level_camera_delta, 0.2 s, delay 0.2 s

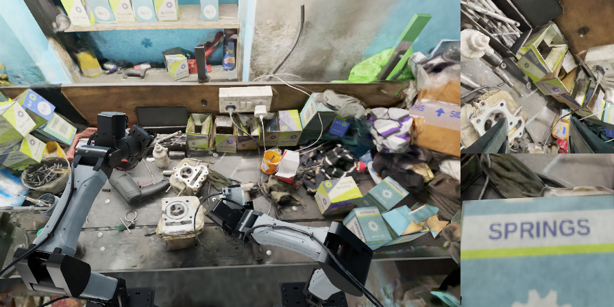R 24 866 367, -4 73 68, 99 -7 14, 81. L -248 674 511, 27 66 70, 57 -70 43, 44. Camera 965, 1 82 57, 100 -1 0

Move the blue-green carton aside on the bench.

R489492486494497505496 L500500500500500500501
